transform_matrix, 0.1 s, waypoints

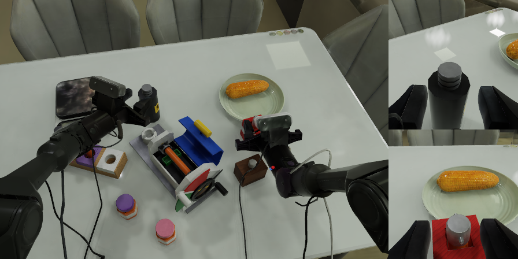R 460 -232 92, 94 2 -34, 2 -100 1, 42. L 564 63 129, 73 -60 -34, -63 -78 3, 43. Camera 13 7 743, 57 -9 -82, -16 -99 0
right matrix: 0.338 0.023 0.941 0.460 0.014 -1.000 0.020 -0.232 0.941 0.006 -0.338 0.092; gripper: 0.042
left matrix: 0.277 -0.626 0.729 0.564 -0.192 -0.780 -0.596 0.063 0.942 0.026 -0.336 0.129; gripper: 0.043

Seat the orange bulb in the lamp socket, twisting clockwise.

right matrix: 0.337 0.018 0.941 0.466 0.004 -1.000 0.018 -0.234 0.941 -0.002 -0.337 0.087
left matrix: 0.282 -0.621 0.731 0.563 -0.192 -0.783 -0.591 0.063 0.940 0.026 -0.340 0.129; gripper: 0.044
